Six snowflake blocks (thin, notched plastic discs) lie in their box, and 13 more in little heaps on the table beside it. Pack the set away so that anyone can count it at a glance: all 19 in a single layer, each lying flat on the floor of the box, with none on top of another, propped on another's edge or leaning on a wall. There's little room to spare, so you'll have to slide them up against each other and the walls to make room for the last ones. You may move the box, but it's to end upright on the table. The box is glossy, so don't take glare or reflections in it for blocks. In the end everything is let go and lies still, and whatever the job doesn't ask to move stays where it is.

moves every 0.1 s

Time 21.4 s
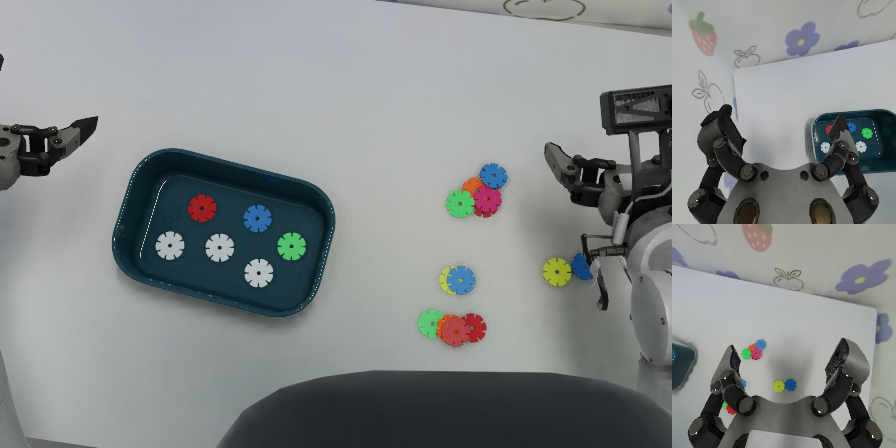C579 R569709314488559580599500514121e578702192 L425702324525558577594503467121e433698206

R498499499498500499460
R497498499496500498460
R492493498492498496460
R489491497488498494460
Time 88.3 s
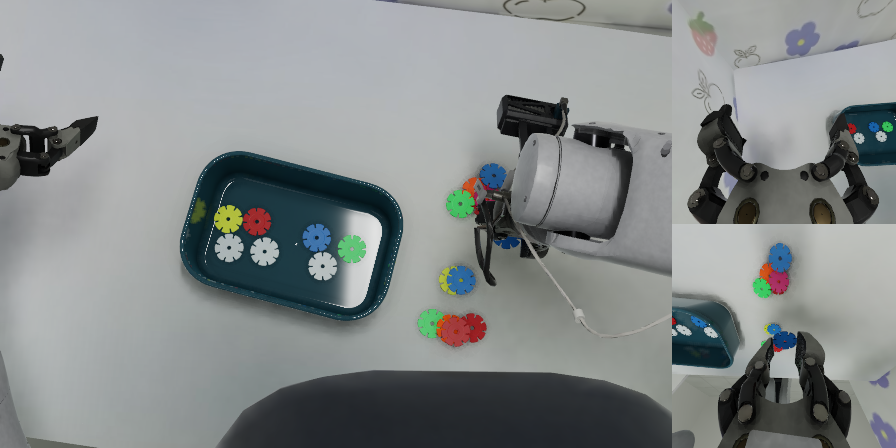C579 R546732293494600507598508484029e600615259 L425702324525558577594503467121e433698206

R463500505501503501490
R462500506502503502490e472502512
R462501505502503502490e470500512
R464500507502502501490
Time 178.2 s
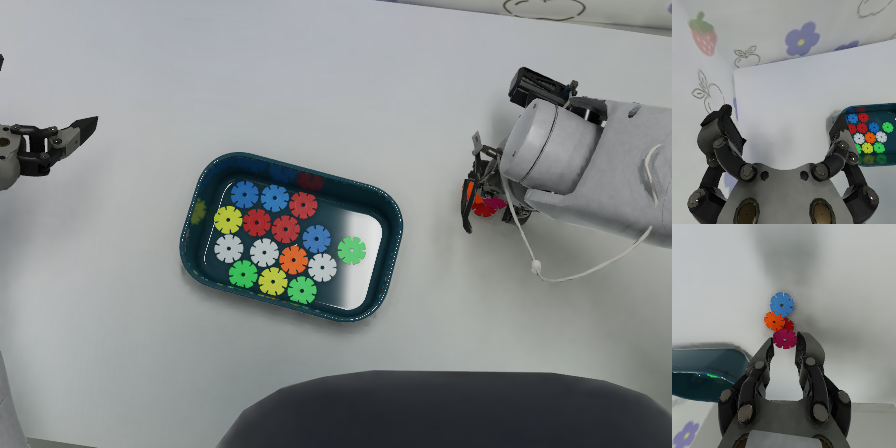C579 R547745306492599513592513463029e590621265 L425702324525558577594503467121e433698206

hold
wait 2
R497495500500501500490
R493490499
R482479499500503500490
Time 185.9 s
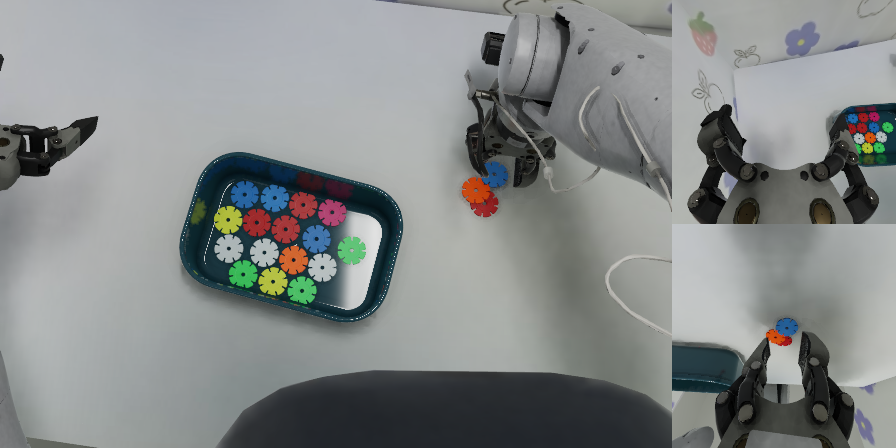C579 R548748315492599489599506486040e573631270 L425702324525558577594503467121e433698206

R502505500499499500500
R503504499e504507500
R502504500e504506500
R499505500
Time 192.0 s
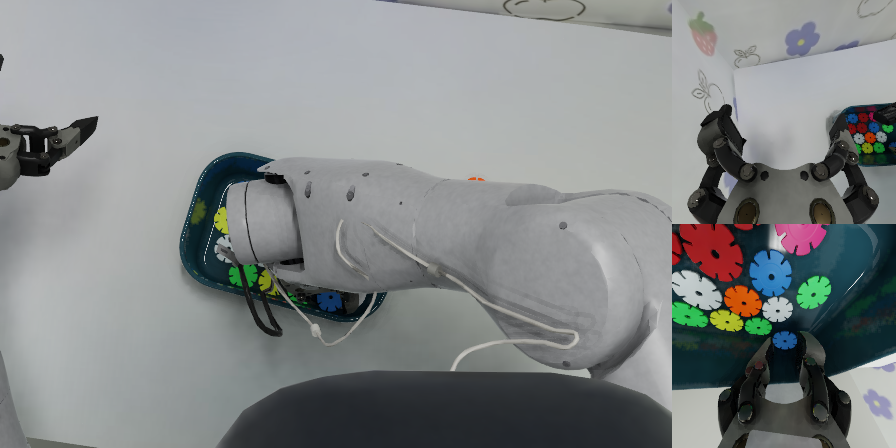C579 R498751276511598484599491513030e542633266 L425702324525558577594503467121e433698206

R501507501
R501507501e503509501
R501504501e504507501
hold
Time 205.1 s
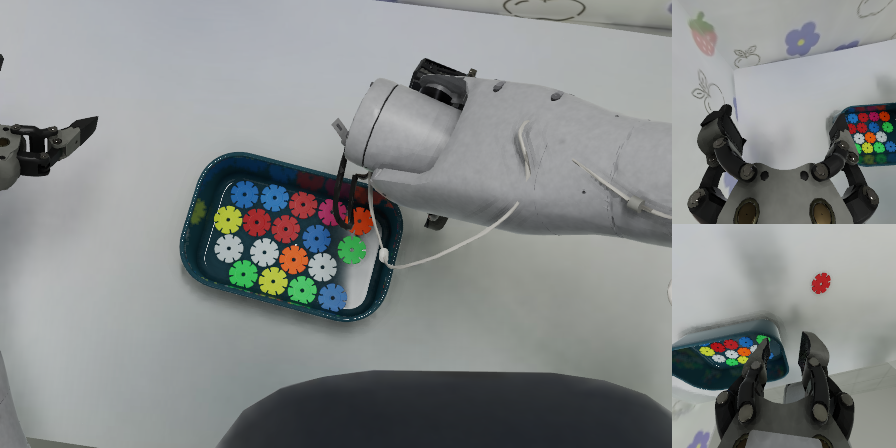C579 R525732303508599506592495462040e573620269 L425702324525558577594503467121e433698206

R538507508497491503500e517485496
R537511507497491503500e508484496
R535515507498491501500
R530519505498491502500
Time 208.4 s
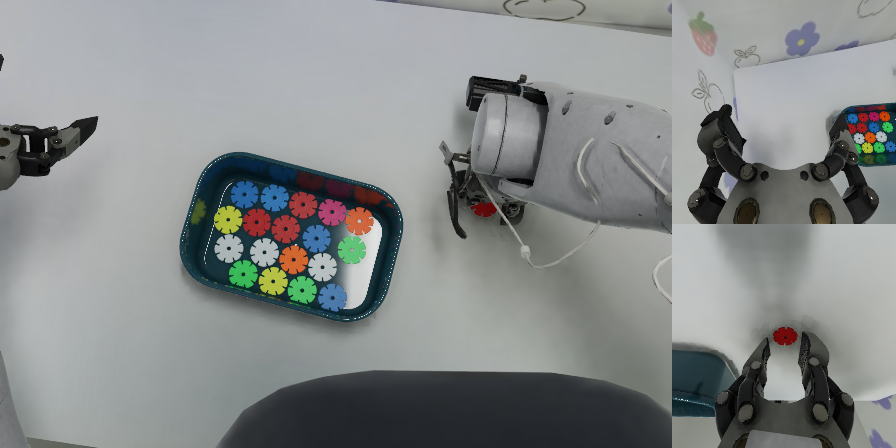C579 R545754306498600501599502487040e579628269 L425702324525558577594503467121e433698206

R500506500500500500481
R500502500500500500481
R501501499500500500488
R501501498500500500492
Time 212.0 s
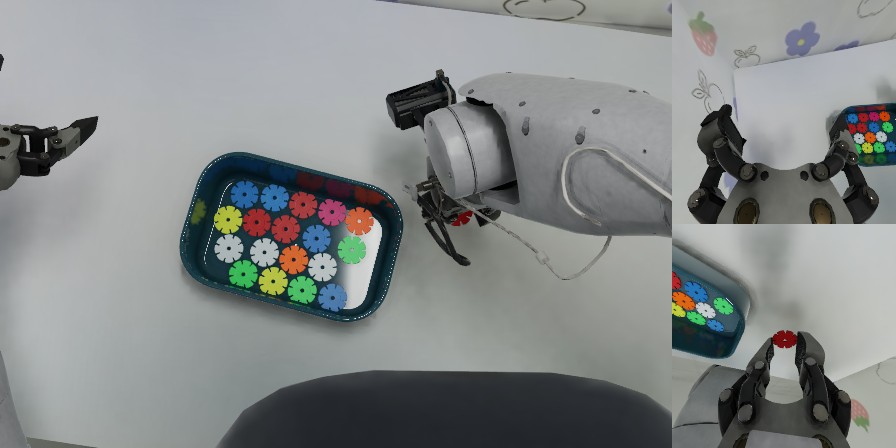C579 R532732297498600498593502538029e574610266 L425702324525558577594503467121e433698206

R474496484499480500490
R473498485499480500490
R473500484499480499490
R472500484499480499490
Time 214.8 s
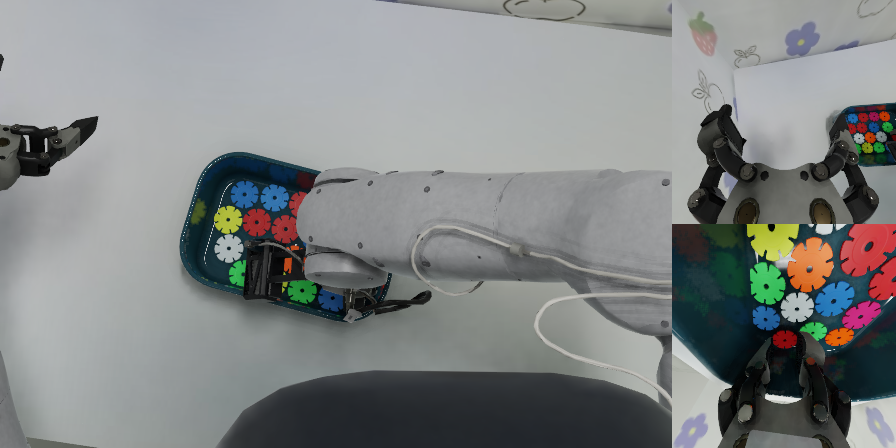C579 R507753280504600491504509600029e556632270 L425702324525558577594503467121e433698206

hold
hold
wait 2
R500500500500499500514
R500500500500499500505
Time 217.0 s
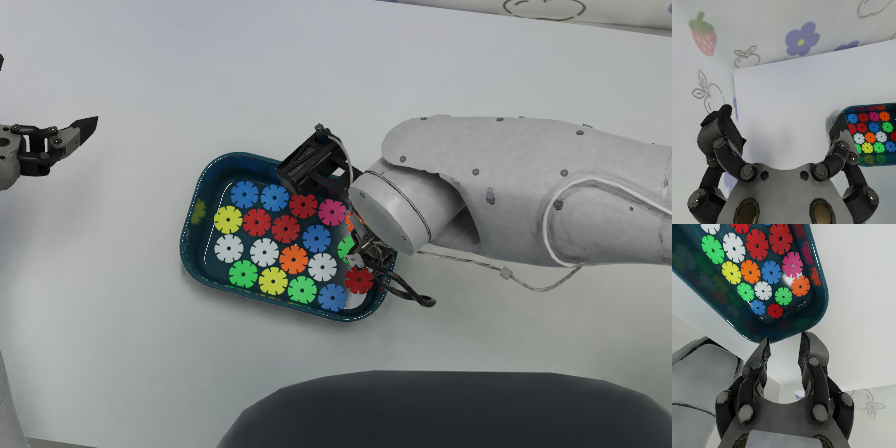C579 R512728288487599497571512569039e584625268 L425702324525558577594503467121e433698206

R519490516499519504500
R519490516498519504500
R519491516498519504500
R518491516498519504500e527509491
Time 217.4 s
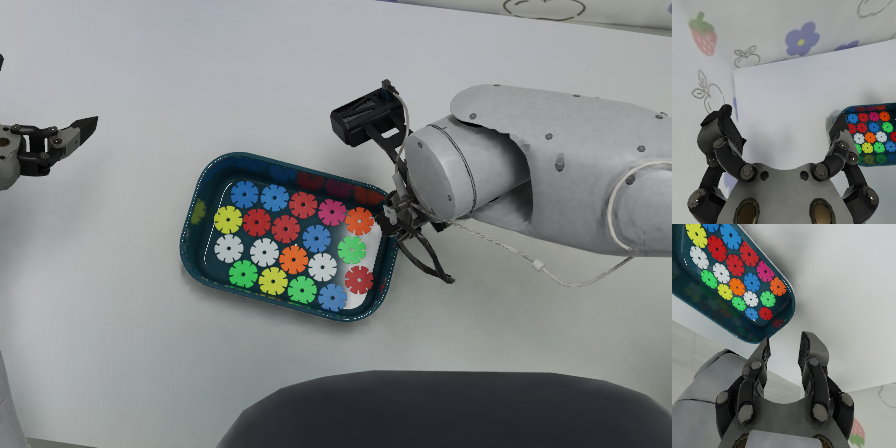C579 R519724294481598499586517547039e593625264 L425702324525558577594503467121e433698206

R517493513498516504500e524510491
R514494511498514504500
R512496509498512503500
R510496508498510502500
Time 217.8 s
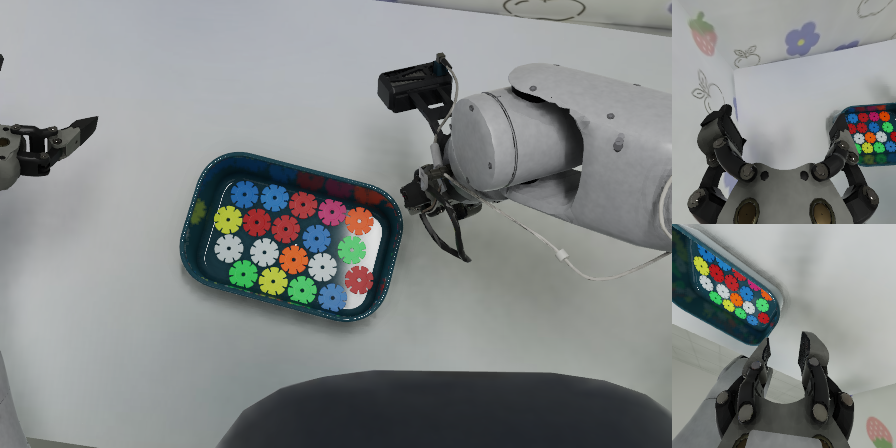C579 R525722298476597501593522530039e601628261 L425702324525558577594503467121e433698206

R508497507498508501500
R507497507499507502500
R506498505499506502500
R506498505499506501500
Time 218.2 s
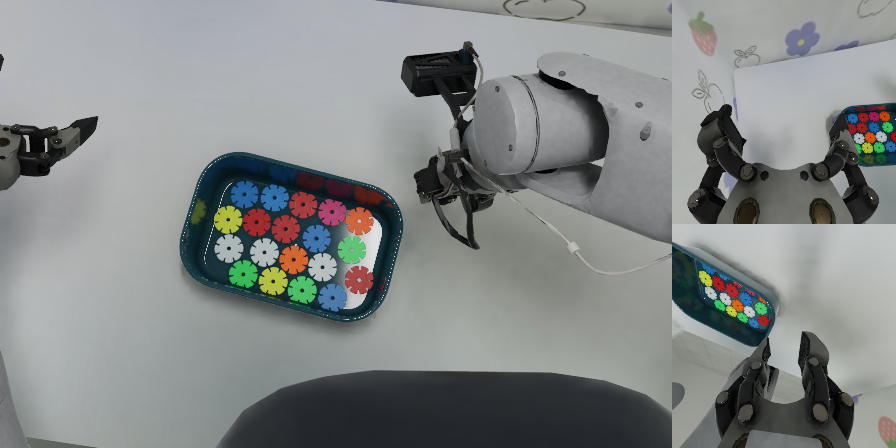C579 R527720301474597501595525521039e603628260 L425702324525558577594503467121e433698206

R503499503499504500500
R503499504500503501500
R504499504499504501500
R505499503499504501500
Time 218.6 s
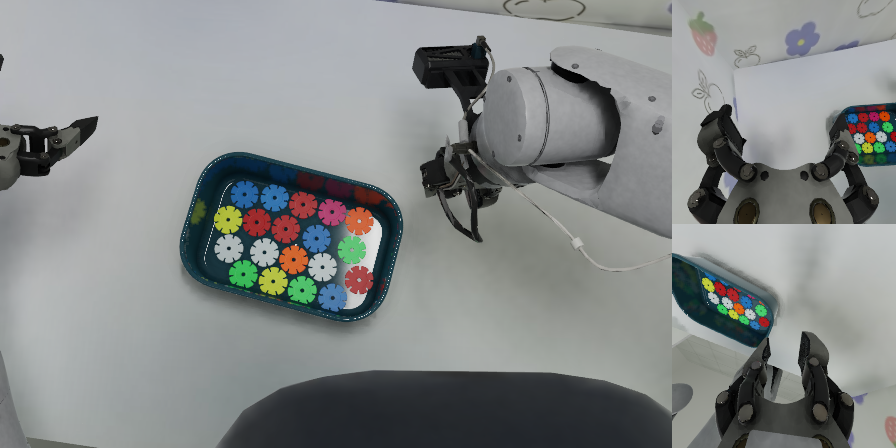C579 R529720302473596502595526517039e604629259 L425702324525558577594503467121e433698206

R504499503499504501500
R502499502
hold
hold
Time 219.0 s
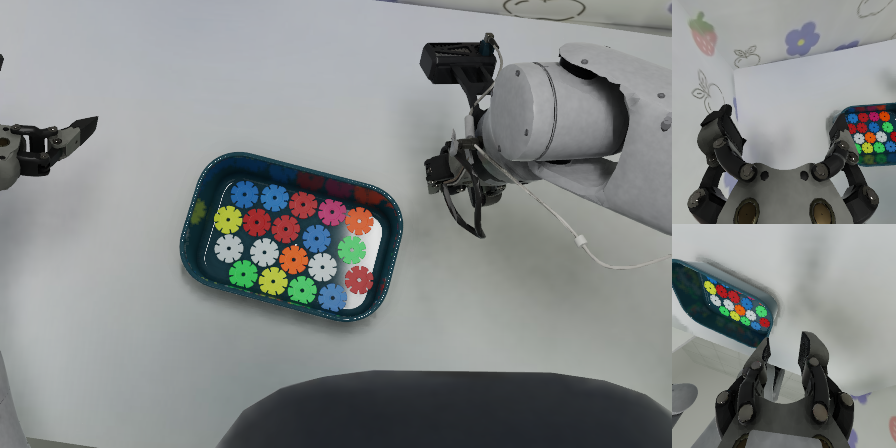C579 R529719302473596502595527514039e605629259 L425702324525558577594503467121e433698206

hold
hold
hold
hold
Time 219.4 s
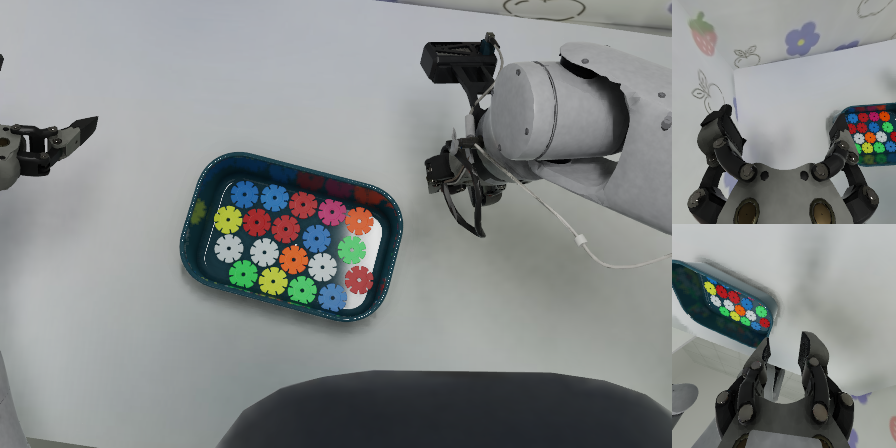C579 R529719303473596502595527514039e605629259 L425702324525558577594503467121e433698206

hold
hold
hold
hold
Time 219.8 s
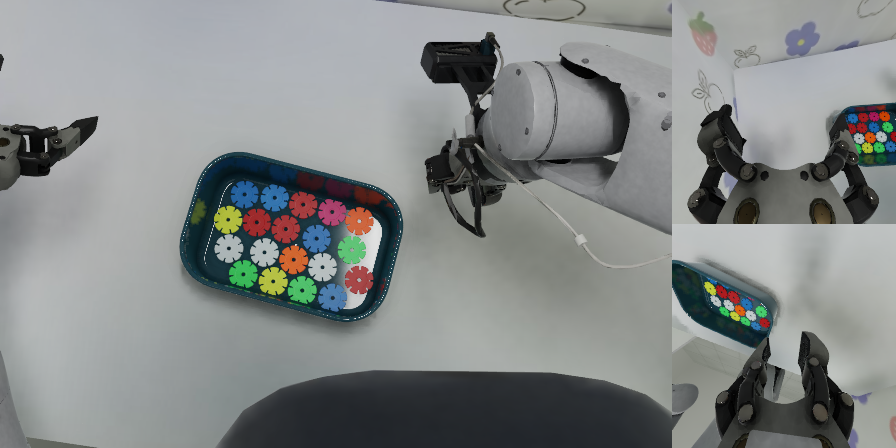C579 R529719303473596502595527514039e605629259 L425702324525558577594503467121e433698206

hold
hold
hold
hold
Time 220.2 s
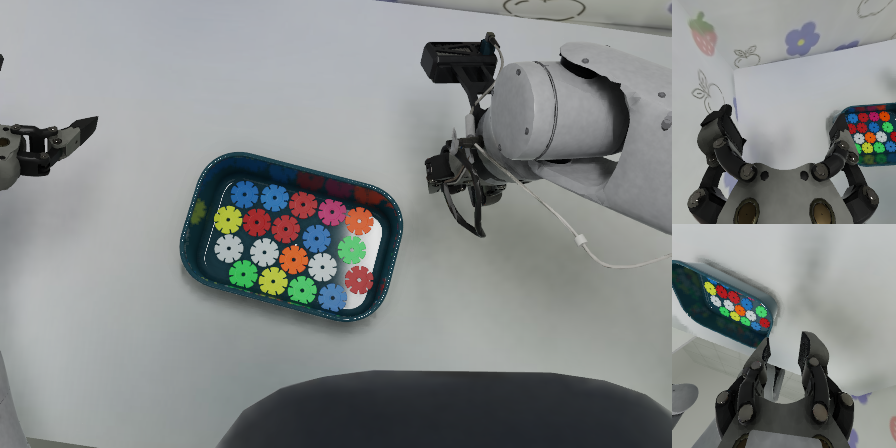C579 R529719303473596502595527514039e605629259 L425702324525558577594503467121e433698206

done
